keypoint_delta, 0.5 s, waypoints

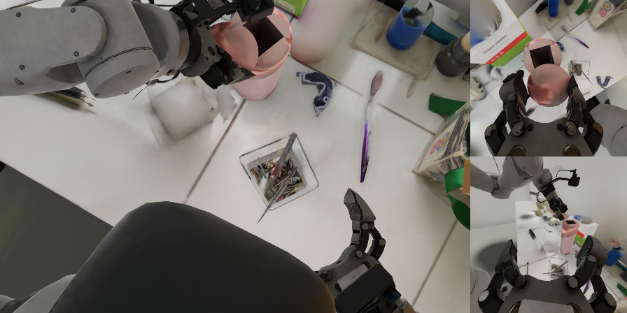R 87 880 69, -60 -13 79, 79 0 61, 120. L -4 914 297, 51 82 25, 43 0 -90, 76. Camera 1183, 0 99 16, 100 0 0

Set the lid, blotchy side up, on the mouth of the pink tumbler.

R500500500496500497503500503 L539504534494499514507500485
